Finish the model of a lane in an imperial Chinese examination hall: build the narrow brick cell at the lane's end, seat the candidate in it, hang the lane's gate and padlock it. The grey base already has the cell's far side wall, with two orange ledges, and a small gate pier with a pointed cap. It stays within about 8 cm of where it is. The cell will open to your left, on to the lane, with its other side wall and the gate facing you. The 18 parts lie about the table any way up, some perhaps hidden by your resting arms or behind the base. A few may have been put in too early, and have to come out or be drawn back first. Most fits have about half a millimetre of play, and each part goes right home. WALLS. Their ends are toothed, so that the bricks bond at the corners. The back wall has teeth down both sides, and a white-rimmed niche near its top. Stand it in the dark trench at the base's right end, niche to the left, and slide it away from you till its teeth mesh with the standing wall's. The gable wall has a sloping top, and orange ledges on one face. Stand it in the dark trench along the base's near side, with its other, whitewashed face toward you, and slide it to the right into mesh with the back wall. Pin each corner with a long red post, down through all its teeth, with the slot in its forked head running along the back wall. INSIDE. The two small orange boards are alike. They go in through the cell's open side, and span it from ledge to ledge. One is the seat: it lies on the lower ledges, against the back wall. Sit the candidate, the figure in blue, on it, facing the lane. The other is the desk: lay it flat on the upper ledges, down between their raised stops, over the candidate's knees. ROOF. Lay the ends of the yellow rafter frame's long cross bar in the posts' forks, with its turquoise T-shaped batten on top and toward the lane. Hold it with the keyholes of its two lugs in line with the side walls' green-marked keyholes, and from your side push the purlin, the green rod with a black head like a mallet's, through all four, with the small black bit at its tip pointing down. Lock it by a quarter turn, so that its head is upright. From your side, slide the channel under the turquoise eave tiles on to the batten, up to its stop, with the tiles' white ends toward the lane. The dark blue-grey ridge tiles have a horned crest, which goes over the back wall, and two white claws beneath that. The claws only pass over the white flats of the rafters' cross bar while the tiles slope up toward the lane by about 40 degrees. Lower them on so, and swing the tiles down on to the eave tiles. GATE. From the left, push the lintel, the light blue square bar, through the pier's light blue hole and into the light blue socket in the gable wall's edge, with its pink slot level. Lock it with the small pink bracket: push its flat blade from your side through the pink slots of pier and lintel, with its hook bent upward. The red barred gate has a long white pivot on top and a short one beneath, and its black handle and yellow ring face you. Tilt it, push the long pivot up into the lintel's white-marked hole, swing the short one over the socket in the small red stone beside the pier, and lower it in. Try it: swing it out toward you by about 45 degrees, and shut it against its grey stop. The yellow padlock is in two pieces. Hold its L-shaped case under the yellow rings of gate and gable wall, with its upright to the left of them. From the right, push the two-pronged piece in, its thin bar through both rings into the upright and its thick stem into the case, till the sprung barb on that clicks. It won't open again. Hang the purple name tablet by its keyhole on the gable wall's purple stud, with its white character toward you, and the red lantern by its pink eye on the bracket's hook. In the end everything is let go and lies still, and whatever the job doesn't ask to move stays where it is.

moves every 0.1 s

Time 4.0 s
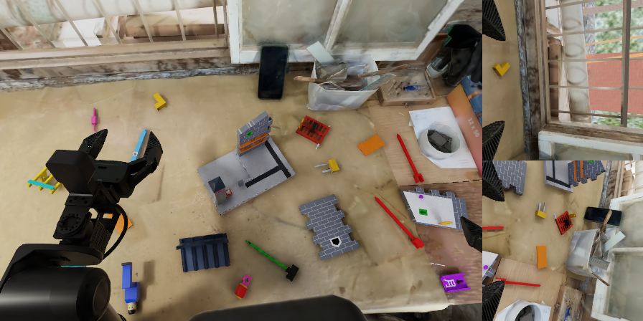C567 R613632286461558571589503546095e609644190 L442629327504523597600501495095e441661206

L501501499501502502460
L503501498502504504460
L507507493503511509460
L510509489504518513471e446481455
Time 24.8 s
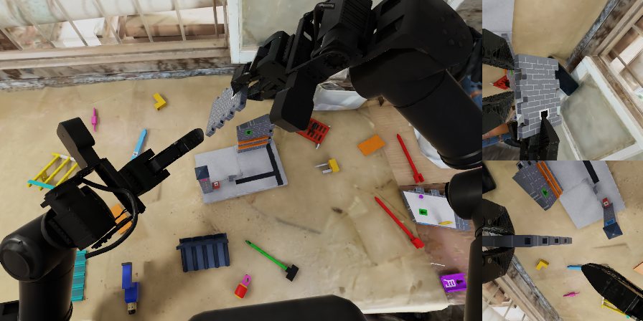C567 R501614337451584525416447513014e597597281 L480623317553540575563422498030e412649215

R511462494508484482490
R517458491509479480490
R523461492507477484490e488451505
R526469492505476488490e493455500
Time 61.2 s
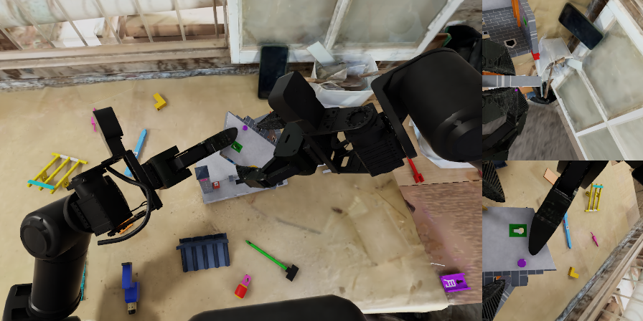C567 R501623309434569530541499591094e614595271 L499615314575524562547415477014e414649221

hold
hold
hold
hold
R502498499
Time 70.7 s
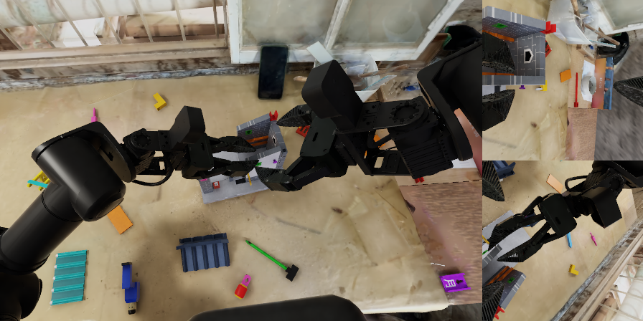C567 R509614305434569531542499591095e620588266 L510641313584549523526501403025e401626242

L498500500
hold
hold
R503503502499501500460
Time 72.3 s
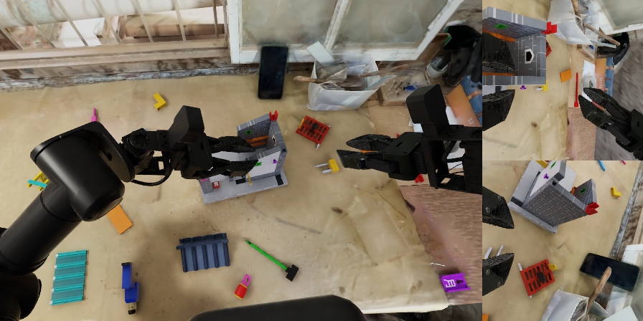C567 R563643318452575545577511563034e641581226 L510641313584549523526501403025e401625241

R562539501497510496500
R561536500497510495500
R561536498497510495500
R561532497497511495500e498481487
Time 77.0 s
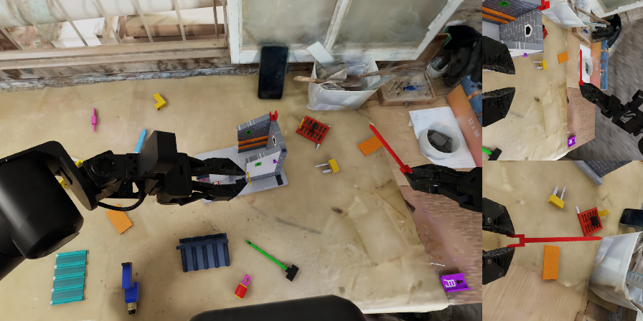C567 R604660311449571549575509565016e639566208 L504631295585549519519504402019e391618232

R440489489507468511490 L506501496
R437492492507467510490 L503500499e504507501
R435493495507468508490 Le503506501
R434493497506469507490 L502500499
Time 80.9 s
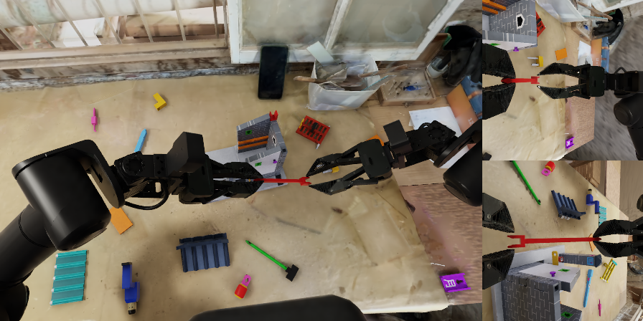C567 R542653302416552485483500599025e637598238 L513635297585549517519503402007e398624238

hold
hold
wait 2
R503498501
R506496501
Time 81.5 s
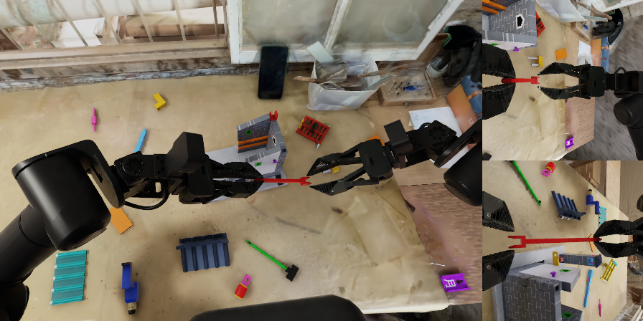C567 R542652301416552485483501599026e637598237 L513635297585549517519503402007e398624238

R511493502
R513491503
R518489505
R521487505
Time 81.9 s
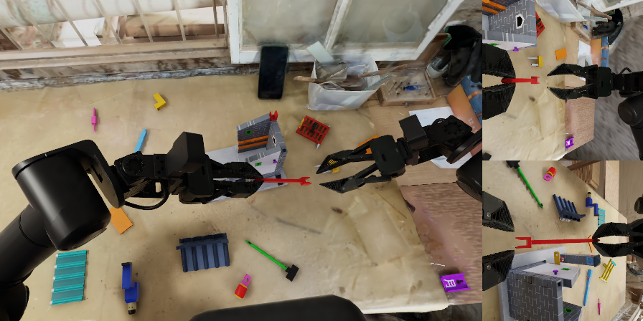C567 R548649302416552485483501598026e638596236 L513635297585549517519503402007e398624238

R517489505
R511492504
R505496501
R502498501
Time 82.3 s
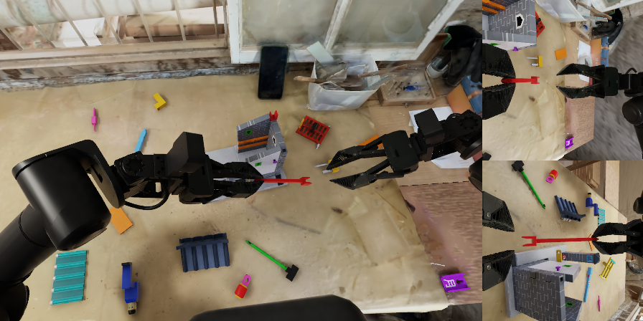C567 R552647303416552485483500599026e638594235 L513635297585549517519503402007e398624238

hold
hold
R500499500498501501500
R501499500495503502500
R503500498489507505500
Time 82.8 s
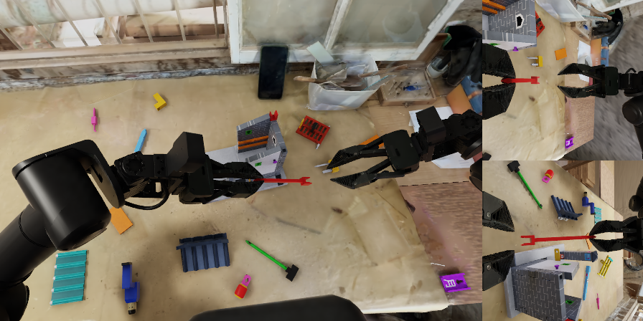C567 R552646303414549486486505599026e638593234 L513635297585549517519503402007e398624238

R505501496484510508500
R508503495478515510500
R508503494475518513500
R507502492474520515500
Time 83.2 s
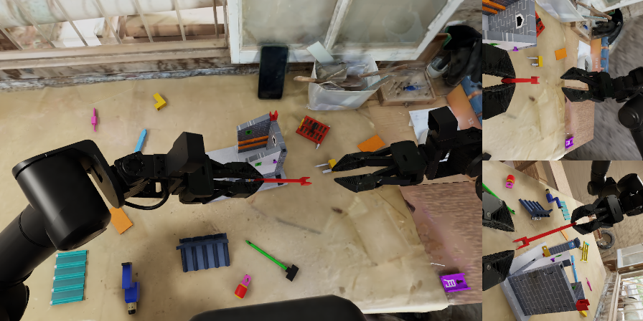C567 R554644302404529494504534594026e640591231 L513635297585549517519503402007e398624238

R505502492474521516500
R501499490476521517500
R498498488476522517500
R496499486475521517500 L500500499500499497495
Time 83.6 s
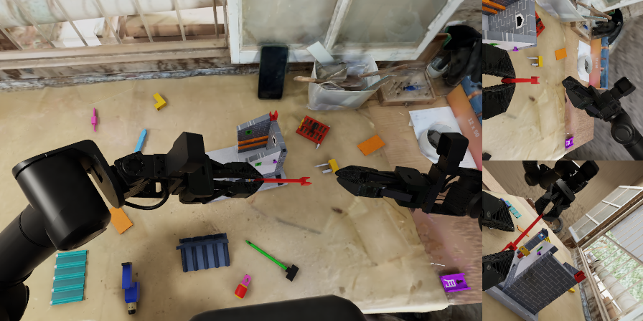C567 R554641300402505519518566573026e641585224 L513635297586548518519503402007e397625237

R494499485475520518500 L501500499501499495494
R492499486475520519500 L499502498501497489495
R492500485474519519500 L499501497502495484495
R492502488473517519500 L497507495501494484495
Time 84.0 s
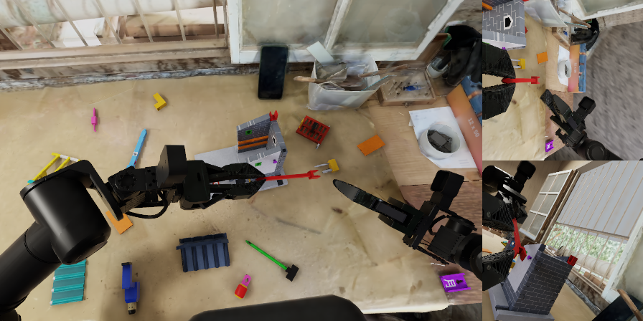C567 R552640297412492547512591539026e641580220 L514633296592531523523503403007e395628226

R492503492473515519500 L498507494501496485494
R493503496476512519500 L498507496500497490494
R494503498479510518500 L498507497499498494494
R495502500483507515500e500503505 L498503500
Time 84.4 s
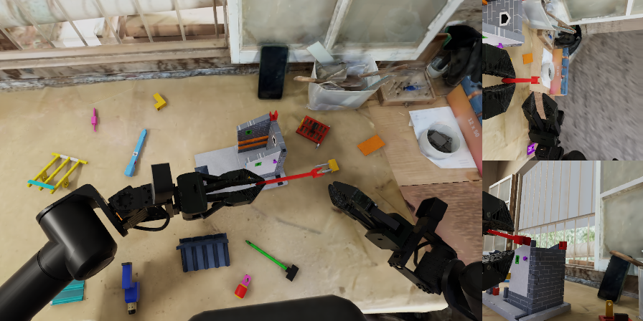C567 R550641297425489565492599507026e641580220 L514634295595518526527501404007e394632216

R495502500486505512500e500502505 L498503500
R497503500490503508500 L499502501
R497502499494502506500
R498500500498501503500
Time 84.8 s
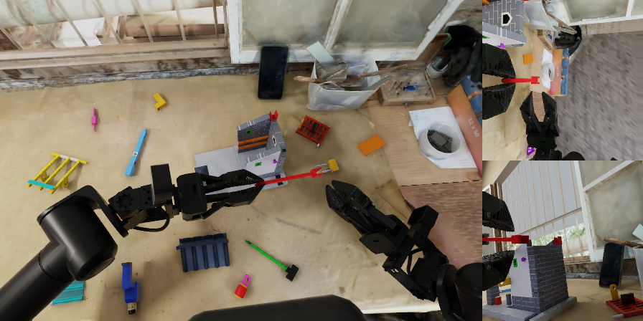C567 R550641297429490570482598496026e641581221 L514634295595518527527501404007e394632215

R498499499
hold
hold
R496499502
R493499505
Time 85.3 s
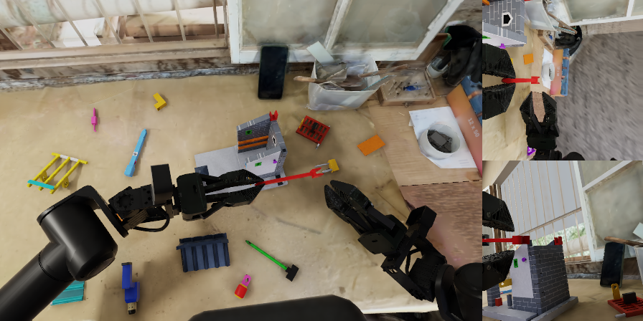C567 R549641297429490570482598495026e641582221 L514635295595518527527501404007e394632215

R490498509
R489497511
R490496510
R491496509
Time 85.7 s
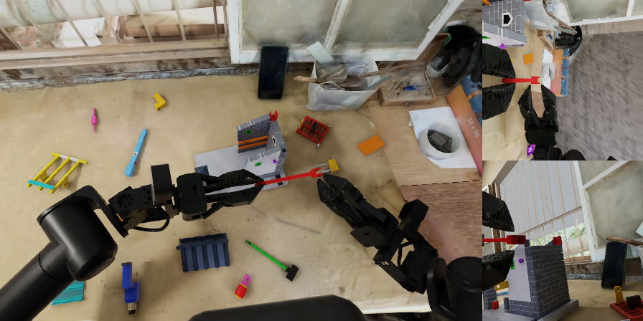C567 R545641301429490570482598495026e641585222 L514635295595518527527501404007e394632215

R493498507
R495498505
R497499503500501500474
R499499502500501500474
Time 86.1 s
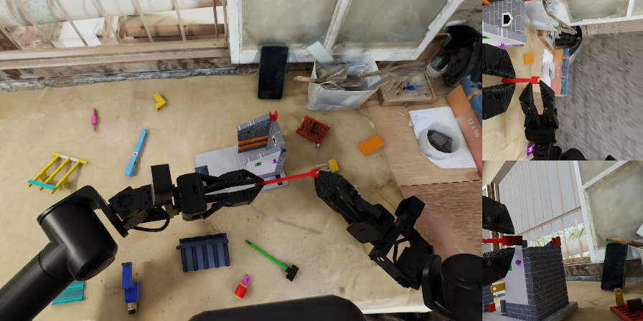C567 R544640303429490570482598496016e641587223 L513635295595518527527501404007e394632215

R499499500499500500482
R499500500499499500488
R499499500500499500488
R499499500500500500488
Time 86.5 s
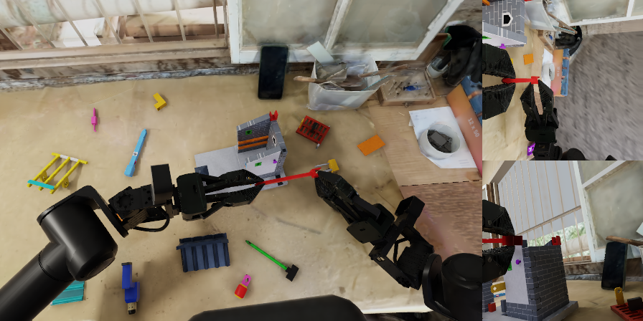C567 R544640303429490570482598495013e641586223 L513635295595518527527501404007e394632215

hold
hold
hold
hold
L500500500500500500514
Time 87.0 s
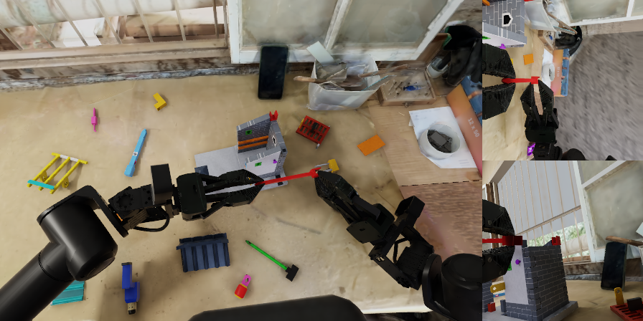C567 R544640303429490570482598495013e641586223 L513635295595518527527501404007e394632215

L500500500500500500512
L500500500500500500510
R502501501
R502501501
